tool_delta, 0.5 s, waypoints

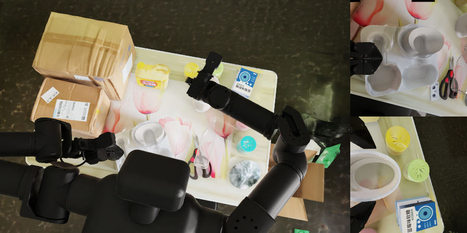R 135 1265 460, 15 95 28, 88 0 -48, 108. L -207 1289 209, 44 89 11, 23 1 -97, 0. Camera 1352, 1 96 27, 100 -1 0

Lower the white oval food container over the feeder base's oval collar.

R499500504500500500461 L494500501500499499500
